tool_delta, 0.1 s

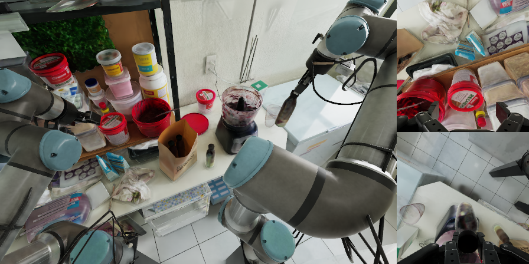R 374 434 564, -14 98 11, -61 0 -79, 31. L -415 496 463, -2 88 47, -100 -1 -3, 87. Camera 907, 0 76 65, 100 0 0

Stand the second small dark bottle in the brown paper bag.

R397567519495500473469
